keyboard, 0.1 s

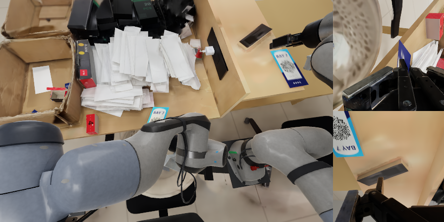R 449 457 431, -6 87 48, -99 2 -15, 88. L -24 756 137, -70 66 28, -63 -75 20, 2. Camera 852, 4 94 34, 100 -5 0

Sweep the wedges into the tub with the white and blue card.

L> d1 f5 w6 i1 e2 j3 x2
